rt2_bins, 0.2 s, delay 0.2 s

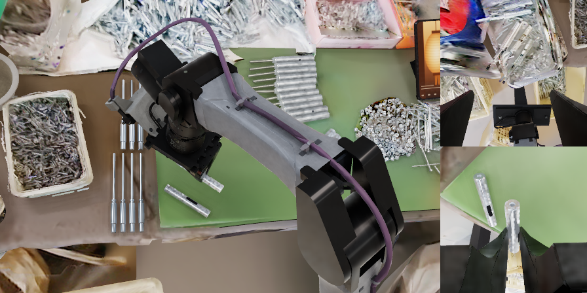R 296 -119 63, -1 -1 -100, 81 -59 0, 12. L 272 355 315, 46 -1 -89, 1 -100 1, 87. Camera -1 1 870, 38 -18 -91, -7 -98 17

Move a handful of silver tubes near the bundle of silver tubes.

0 127 129 125 128 128 128 255 128 128 128 128 128 128 0
